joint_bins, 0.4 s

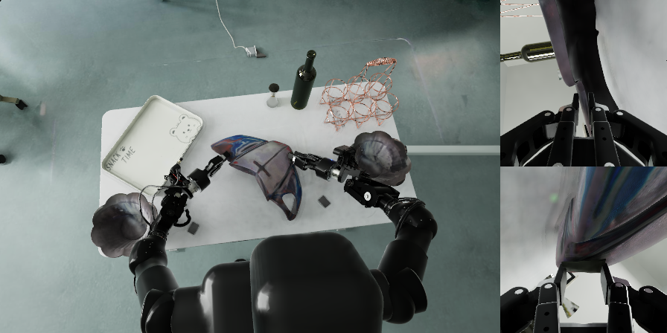R joints 41 -25 12 54 -74 1 29, 462 -135 68, 58 71 -40, -35 66 67, 38. L joints -28 11 -45 -39 70 -26 -35, 477 119 76, 67 -72 -19, -3 23 -97, 14. Camera 74 49 1166, 31 -1 -95, -8 -100 -1

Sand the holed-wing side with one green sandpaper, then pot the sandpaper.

131 118 130 146 130 131 118 0 128 128 128 129 129 129 126 0
